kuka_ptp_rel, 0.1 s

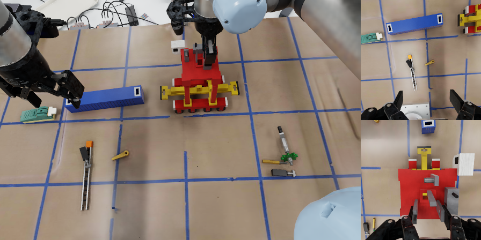R joints 104 -64 72 -99 -90 -77, 626 -81 253, 0 0 -100, 100 2 0, 53. L joints -88 -83 -96 -95 92 6, 428 268 352, -7 3 -100, -6 -100 -2, 87. Camera 178 -25 797, 41 4 -91, -2 -100 -6

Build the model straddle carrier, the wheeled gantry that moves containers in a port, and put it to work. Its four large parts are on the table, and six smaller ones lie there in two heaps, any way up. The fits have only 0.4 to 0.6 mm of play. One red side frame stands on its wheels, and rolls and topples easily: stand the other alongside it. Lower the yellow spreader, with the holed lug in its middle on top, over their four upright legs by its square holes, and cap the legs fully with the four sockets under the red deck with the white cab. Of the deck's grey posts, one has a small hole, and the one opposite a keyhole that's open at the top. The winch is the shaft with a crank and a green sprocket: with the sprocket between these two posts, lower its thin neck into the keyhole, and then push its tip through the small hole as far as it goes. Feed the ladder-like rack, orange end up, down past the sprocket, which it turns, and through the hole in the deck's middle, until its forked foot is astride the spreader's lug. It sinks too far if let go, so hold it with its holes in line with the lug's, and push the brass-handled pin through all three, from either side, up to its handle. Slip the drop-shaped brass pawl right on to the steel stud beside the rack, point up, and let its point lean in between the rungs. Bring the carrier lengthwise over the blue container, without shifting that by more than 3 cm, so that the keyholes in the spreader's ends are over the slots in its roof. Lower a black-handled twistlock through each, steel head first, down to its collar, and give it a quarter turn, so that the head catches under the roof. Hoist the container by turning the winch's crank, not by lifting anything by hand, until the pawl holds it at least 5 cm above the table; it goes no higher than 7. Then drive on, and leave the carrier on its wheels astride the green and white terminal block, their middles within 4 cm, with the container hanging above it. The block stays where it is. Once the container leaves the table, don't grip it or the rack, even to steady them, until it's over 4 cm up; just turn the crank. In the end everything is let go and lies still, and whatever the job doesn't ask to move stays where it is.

R: PTP_REL {A1 0.00, A2 0.11, A3 0.53, A4 -0.64, A5 0.00, A6 -0.02}
R: GRIP(12.5)
